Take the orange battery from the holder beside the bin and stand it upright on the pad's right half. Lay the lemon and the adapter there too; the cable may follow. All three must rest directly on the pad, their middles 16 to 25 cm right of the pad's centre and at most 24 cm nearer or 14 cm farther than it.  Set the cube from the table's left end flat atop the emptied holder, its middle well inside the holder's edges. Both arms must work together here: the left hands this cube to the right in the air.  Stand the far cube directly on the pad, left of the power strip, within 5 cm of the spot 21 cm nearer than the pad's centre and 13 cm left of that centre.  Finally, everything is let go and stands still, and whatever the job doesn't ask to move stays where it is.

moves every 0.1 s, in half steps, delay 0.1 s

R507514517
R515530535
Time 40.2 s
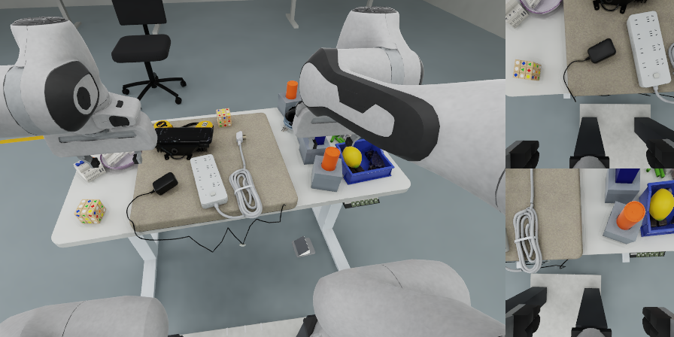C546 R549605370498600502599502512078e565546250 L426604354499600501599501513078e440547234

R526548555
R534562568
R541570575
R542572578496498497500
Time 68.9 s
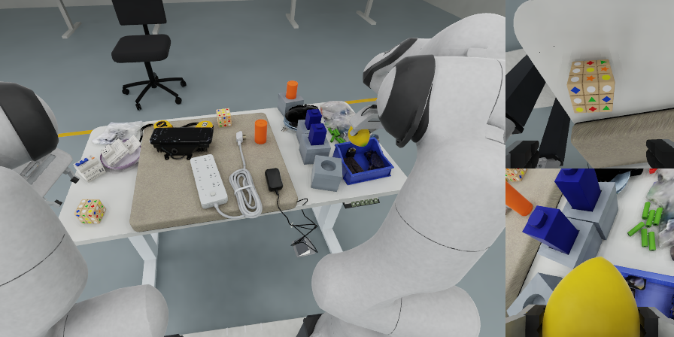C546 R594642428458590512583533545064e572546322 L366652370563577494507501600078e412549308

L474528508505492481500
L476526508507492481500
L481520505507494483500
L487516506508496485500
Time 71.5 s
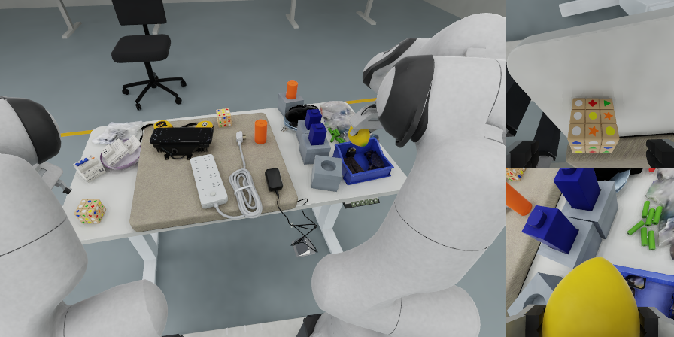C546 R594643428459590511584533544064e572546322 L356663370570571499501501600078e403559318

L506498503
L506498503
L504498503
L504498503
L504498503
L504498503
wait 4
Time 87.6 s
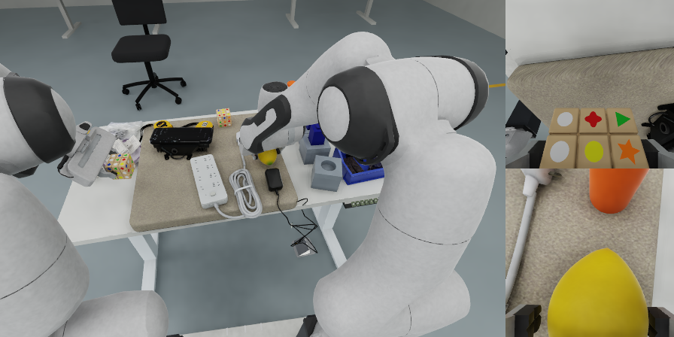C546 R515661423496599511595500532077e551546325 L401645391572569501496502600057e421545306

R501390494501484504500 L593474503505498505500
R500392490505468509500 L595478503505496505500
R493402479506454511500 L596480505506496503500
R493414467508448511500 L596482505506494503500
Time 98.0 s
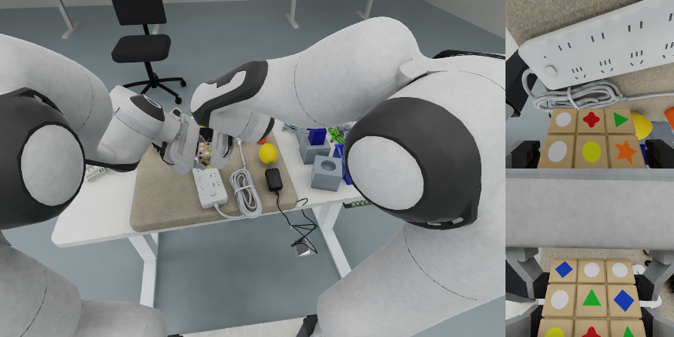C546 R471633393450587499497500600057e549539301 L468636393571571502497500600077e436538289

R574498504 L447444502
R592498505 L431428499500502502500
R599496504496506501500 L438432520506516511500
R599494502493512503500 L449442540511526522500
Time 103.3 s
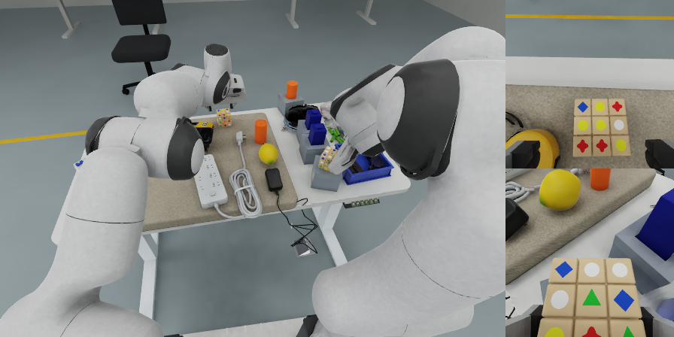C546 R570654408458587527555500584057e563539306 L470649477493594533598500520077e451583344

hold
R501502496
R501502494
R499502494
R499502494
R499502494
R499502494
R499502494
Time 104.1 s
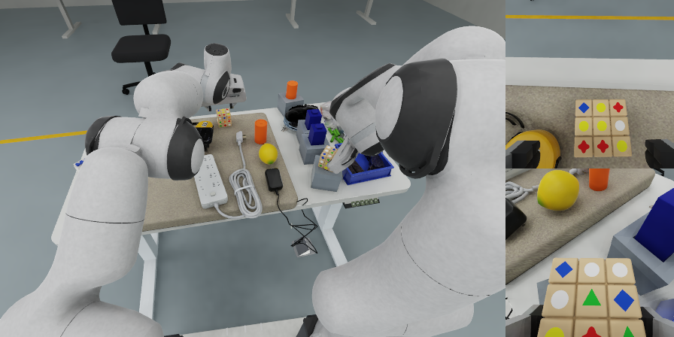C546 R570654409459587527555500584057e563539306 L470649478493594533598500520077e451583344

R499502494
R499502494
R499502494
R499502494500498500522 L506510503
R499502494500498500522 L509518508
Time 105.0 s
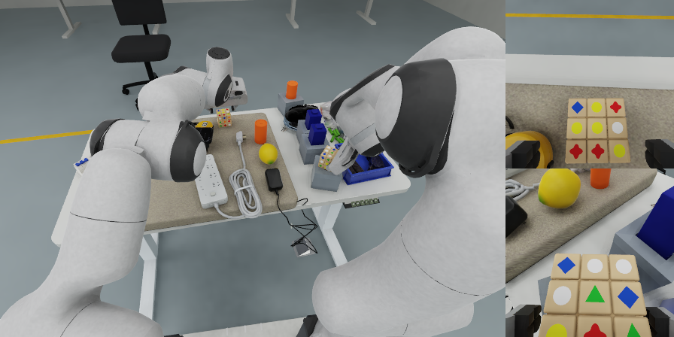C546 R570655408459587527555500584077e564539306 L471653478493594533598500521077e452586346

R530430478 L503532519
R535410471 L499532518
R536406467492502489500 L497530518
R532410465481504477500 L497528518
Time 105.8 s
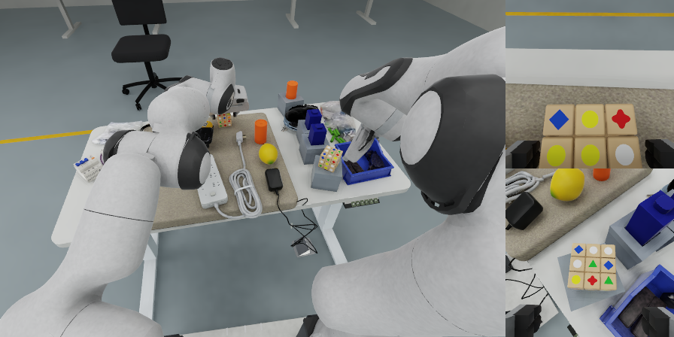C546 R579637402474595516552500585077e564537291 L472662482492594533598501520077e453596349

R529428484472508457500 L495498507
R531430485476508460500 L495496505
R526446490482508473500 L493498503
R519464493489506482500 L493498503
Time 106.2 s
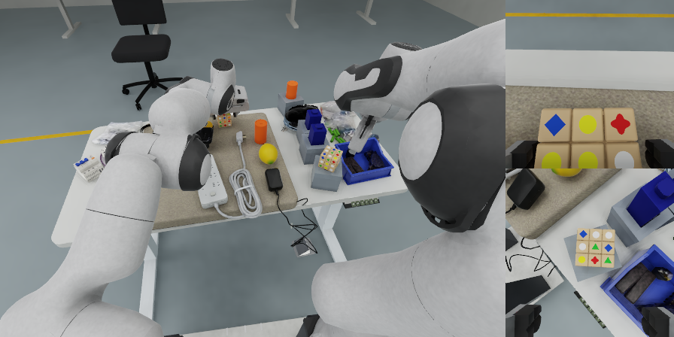C546 R581629400494600504552500585077e562537288 L472663482492594534598501520077e453597349

R515478496494506489500 L493498503498498498495
R511484496495506491500 L493498503498498498495
R509486497497506491500 L494500501498500498490
R509486497497506491500 L494500501498500500490
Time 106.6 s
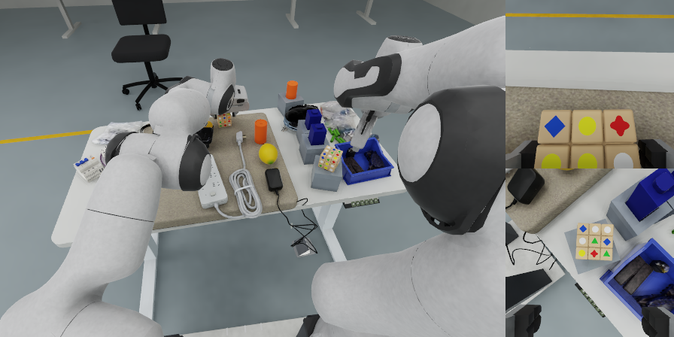C546 R582627400497600501552501585077e562537288 L472662483492594534598500521068e453597349

R509486497497506493500 L494500501498500500490
R509486497497506493500 L494500501498500500490
R509486497497506493500 L494500501498500500495
R508486499497506493500 L494500501498500500495
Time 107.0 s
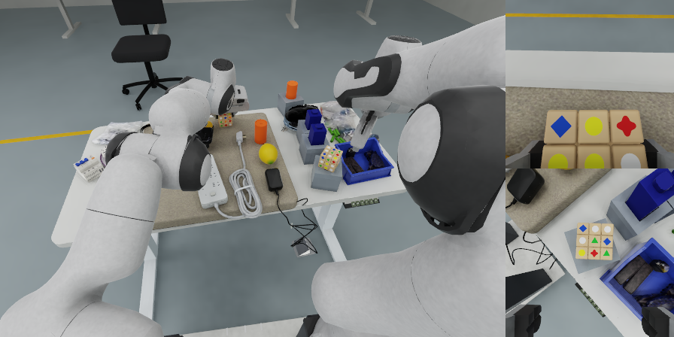C546 R582627400497600501553501585077e562537288 L472663483492594534598500521056e453597349

R508486499497506493500 L494500499498500500495
R508486499497506493500 L494500499498500500505
R508486499497506493500 L494500499
R508486499497506493500 L494500499
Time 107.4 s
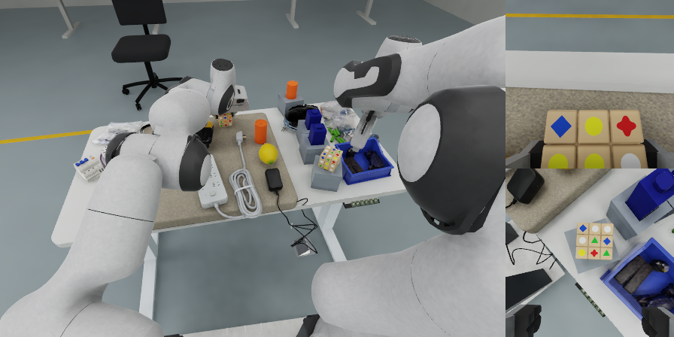C546 R583627400497600501553501585077e562537288 L472663483492594534598500521056e453598349

R506488499499504494500 L494486499
R504490499 L494474499
R502494498 L496452497
R500496498 L497436495
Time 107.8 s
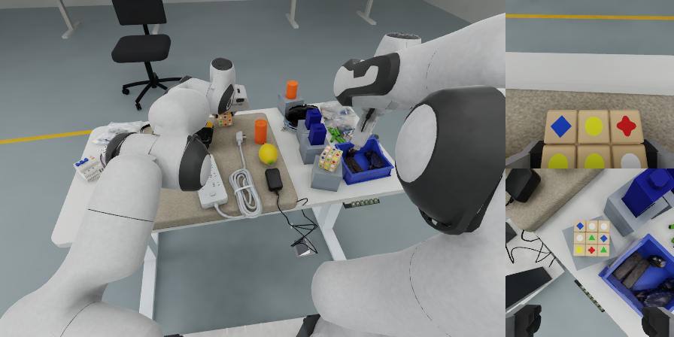C546 R583625400499600500554500584077e561537288 L472661483492593535598500521056e452597349

L497442493
L496440489
L496444487494500499500
L496448487494502499500
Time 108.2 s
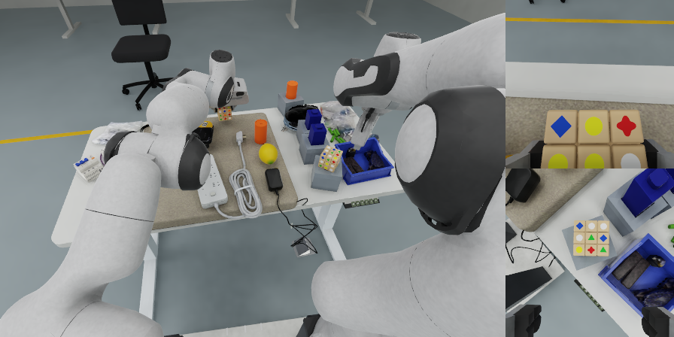C546 R583625400500600500555500584077e561537288 L472655484492593536598500521056e452596349

L496454487494502499500
L496458487494502499500
L496462487494502499500
L496464485494502499500
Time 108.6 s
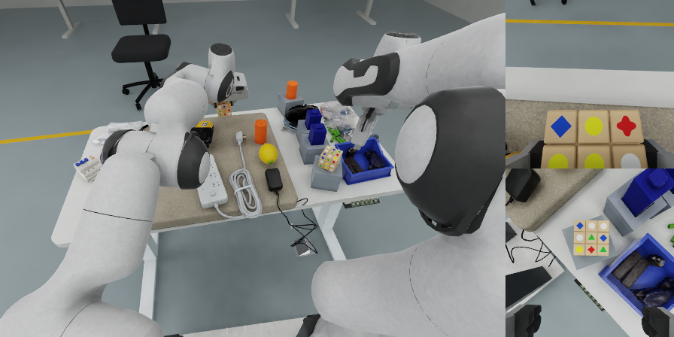C546 R583625400500600500555500584077e561537288 L472650484492593536598500522056e452595349

L496466485494502499500
L496466485494502499500
L496468485492502499500
L496474485492502499500
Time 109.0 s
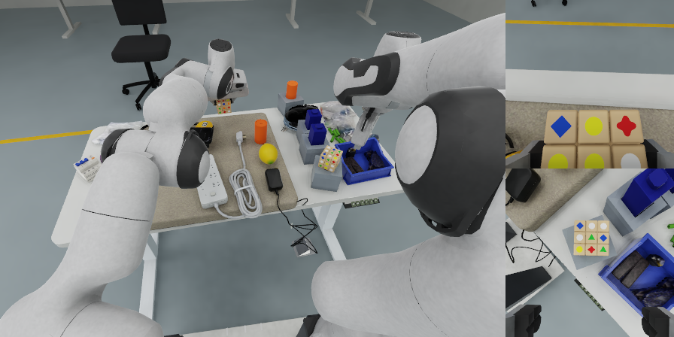C546 R583625400500600500555500584077e561537287 L472647484492593536598500522056e452594348

L498478488494504499500
L498484488494504499500
L498486488494504499500
L498486488494504499500
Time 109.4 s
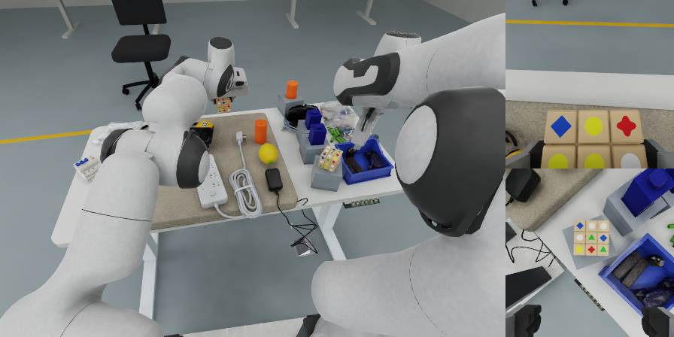C546 R583625400500600500555500584077e561537287 L472645484492593535597500522056e452594348

L498486488494504499500
L498486488494504499500
L498486488494504499500
L498486489496504497500
L499490492
L501496492
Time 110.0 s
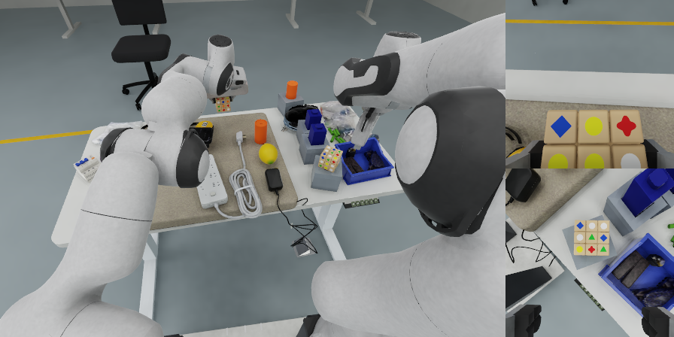C546 R583625400500600500555500584077e561537287 L471644484491593534598501522056e452594348

L502502490
L504504490
L504504490
L504504490
L504504490
L504504490
L503504492
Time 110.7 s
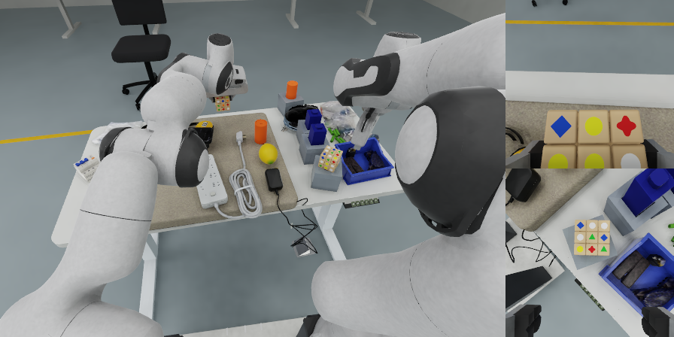C546 R583625400500600500555500584077e561537287 L471643484492594534598501521056e452593348

L501502494
hold
hold
hold
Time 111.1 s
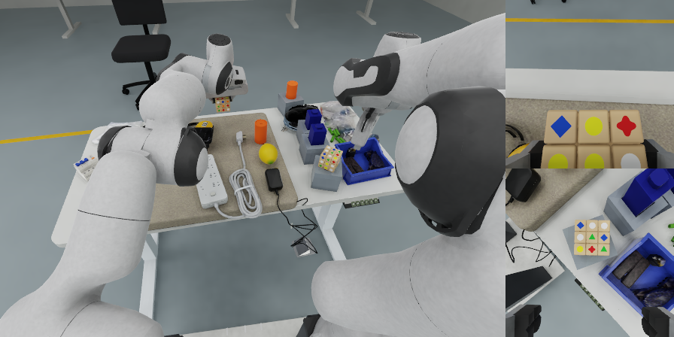C546 R583625400500600500555500584077e561537287 L471644483492594533598501521056e452592348

hold
hold
hold
hold
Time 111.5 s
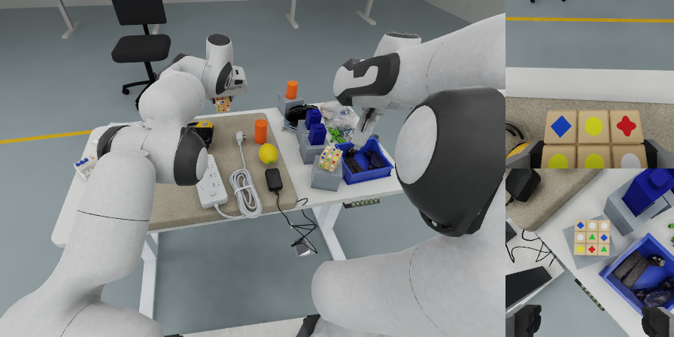C546 R583625400500600500555500584077e561537287 L471644482493594533598500521056e452591348

hold
L495498481500504500500
L486498459500508500500
L479496432500512500500
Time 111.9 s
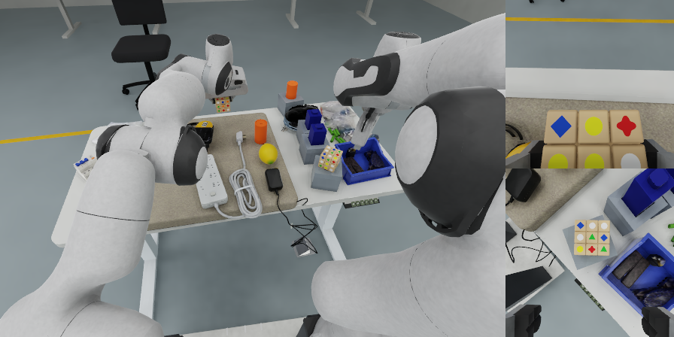C546 R583625400500600500555500584077e561537287 L471644482493594534598500520056e451589347

L472494410498514502500
L468492394498514502500
L468492385498516502500
L468492381498516502500
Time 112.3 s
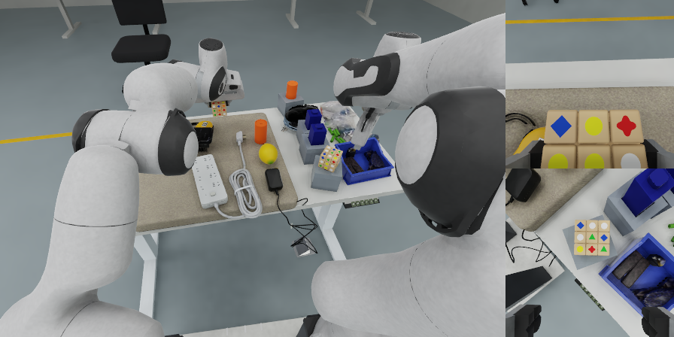C546 R583625400500600500555500584077e561537287 L468644474496594535599499513056e449576340

L468494381498516502500
L468494383498516502500
L467494387498518502500
L467494389500518502500
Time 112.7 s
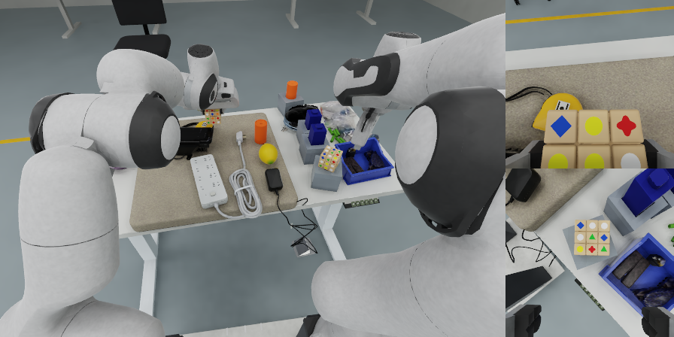C546 R583625400500600500555500584077e561537287 L464643459498594534600500505056e445562330

L468494394500516500500
L468494396500516500500
L470492396500516500500
L470492398502516500500
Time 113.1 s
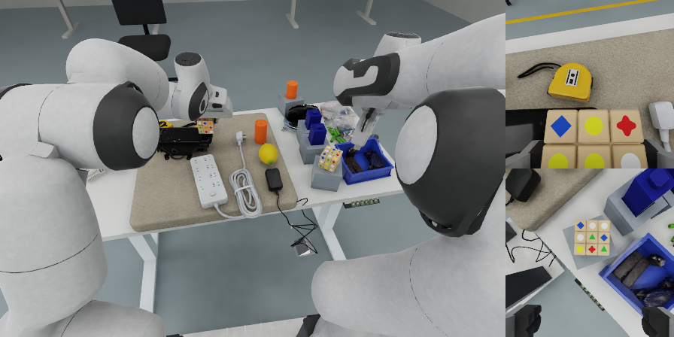C546 R583625400500600500555500584077e561537287 L459643445501594533600500496056e442552320

L471490400502516498500
L471490402502516498500
L471490402502516500500
L469490404502516500500
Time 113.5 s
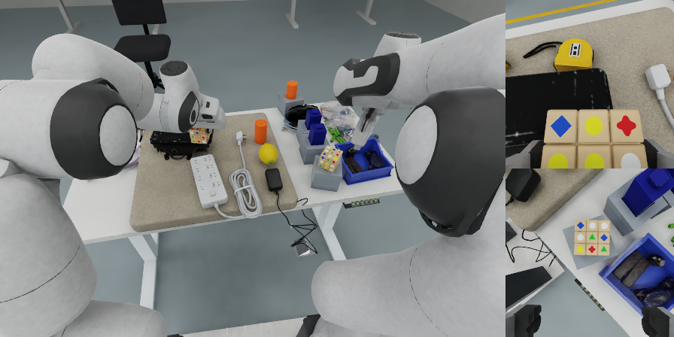C546 R583625400500600500555500584077e561537287 L455642431504594533599500488056e439546309

L471490404502516500500
L470490406502516500500
L472488408502516500500
L472488408502516500500
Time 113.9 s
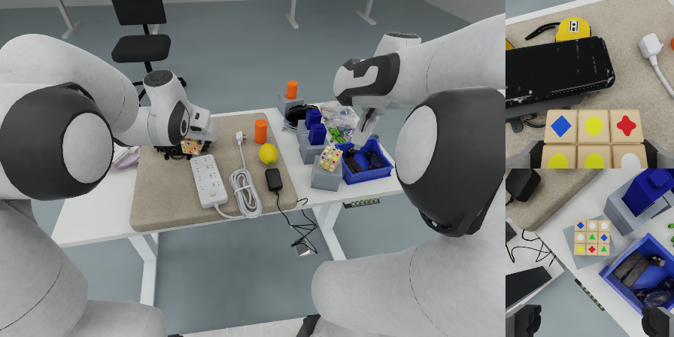C546 R583625400500600500555500584077e561537287 L451642417507594532598500480056e438541298

L472486408502516500500
L474486411504516501500
L472486410504516501500
L472486410504516499500
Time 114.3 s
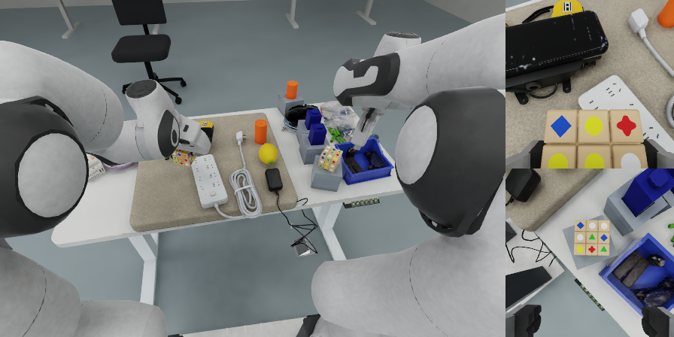C546 R583625400500600500555500584077e561537287 L447642403509595531596500472056e437538286

L470486412504516499500
L470490412502516498500
L473494413502516498500
L479508418502512498500
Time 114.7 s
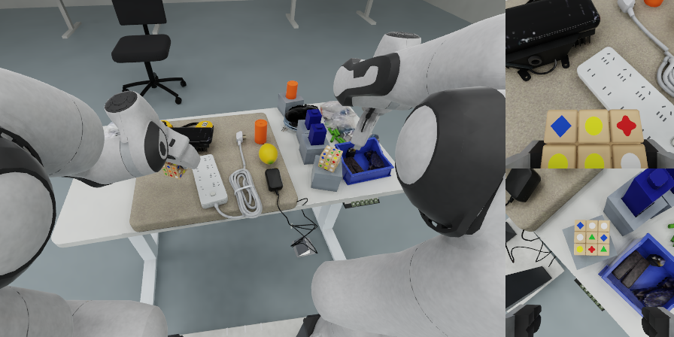C546 R583625400500600500555500584077e561537287 L442642390512594531593500464056e437537274

L482522420502508498500
L488542437
L491554452
L498542475
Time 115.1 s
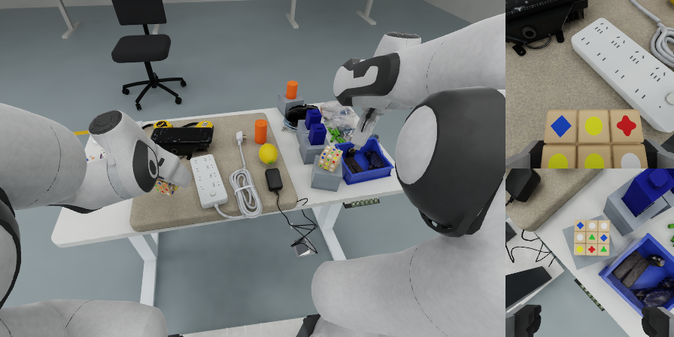C546 R583625400500600500555500584077e561537287 L438647377513594530592500461056e435537265

L501542492
L503540507
L502542514
L501544518
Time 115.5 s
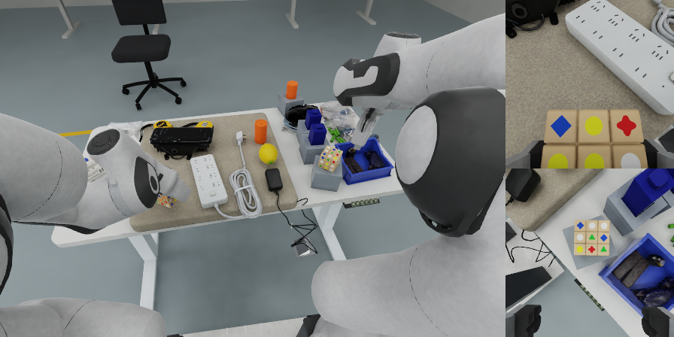C546 R583625400500600500555500584077e561537287 L438653372513594532592500460056e434537266

L501534520
L502528523
L502524525
L502522525
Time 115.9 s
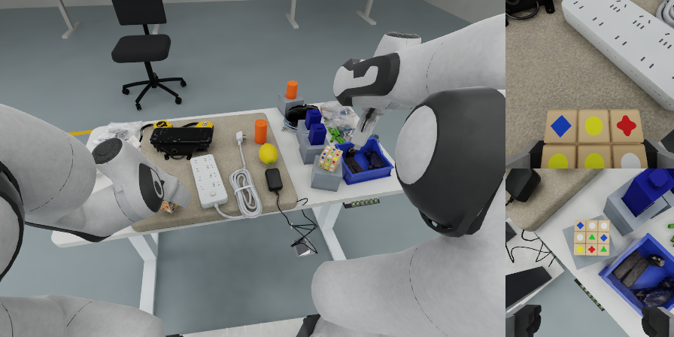C546 R583625400500600500555500584077e561537287 L438658372514594531592500460056e433537271

L502522525
L502524525
L502524527
L502518527
